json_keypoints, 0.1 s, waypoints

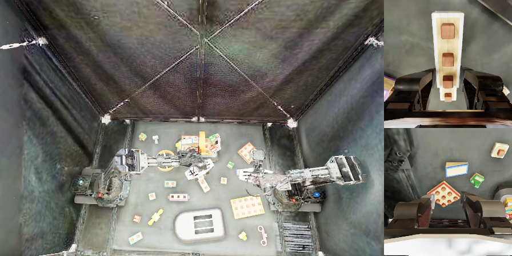R 58 -267 173, 38 -8 -92, 5 100 -7, 40. L 64 -14 49, -8 -4 -100, 52 -85 -1, 31. Camera -219 19 1228, 44 2 -90, 3 -100 0
{"right": {"points": [12.2, -257.2, 283.5, 56.6, -297.4, 175.2, 59.7, -237.4, 171.0]}, "left": {"points": [74.1, -9.2, 168.9, 77.6, -35.5, 49.1, 50.9, 8.2, 49.6]}}

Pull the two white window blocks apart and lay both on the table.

{"right": {"points": [8.0, -218.8, 265.6, 72.2, -253.4, 165.6, 72.3, -192.9, 163.1]}, "left": {"points": [70.0, -10.1, 172.2, 65.5, -24.3, 52.7, 55.5, -7.0, 52.7]}}
